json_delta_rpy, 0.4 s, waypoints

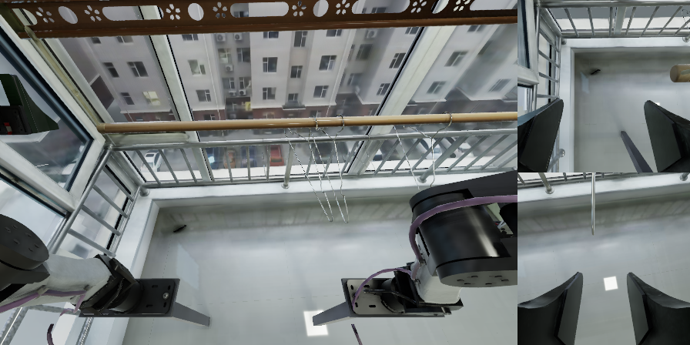R 114 -480 104, 86 -12 -49, -10 -99 6, 47. L 274 485 317, 83 3 -55, 2 -100 -1, 87. Camera -80 -3 587, 63 1 -78, 0 -100 -1

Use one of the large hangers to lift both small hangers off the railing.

{"right": {"position": {"x": 7.6, "y": 12.0, "z": 5.5}, "rotation": {"roll": 3.2, "pitch": -3.9, "yaw": 0.0}, "grip": 0.53}}
